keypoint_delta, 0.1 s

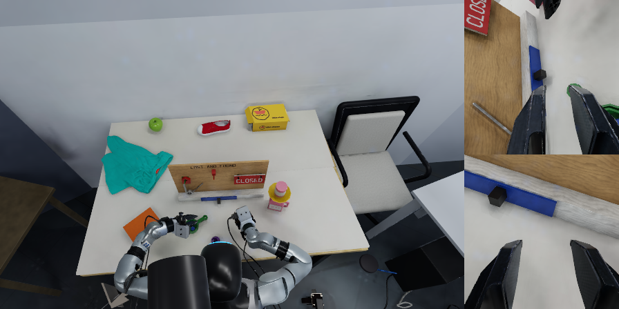R 28 1101 416, -29 49 83, 92 -9 37, 41. L -160 1052 365, 80 46 39, -5 70 -71, 19. Camera 1177, -1 84 55, 100 1 0

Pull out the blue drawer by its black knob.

R474500507514510501508513492 L500500500500503497500497503
